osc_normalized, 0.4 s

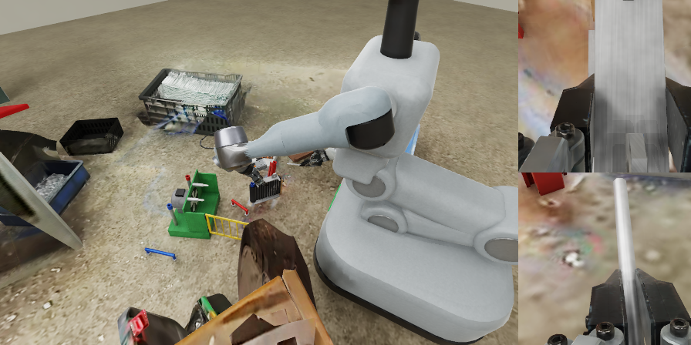R 281 -276 62, 77 27 -57, 33 -94 -1, 8. L 372 -29 108, -37 -44 -82, -77 64 0, 29. Camera -36 773 1090, 34 -62 -71, -88 -48 0

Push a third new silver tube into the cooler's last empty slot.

[-0.033, 0.131, -0.028, -0.001, -0.001, 0.172, 0.97, 0.000, 0.000, 0.000, 0.000, 0.000, 0.000, 1.00]
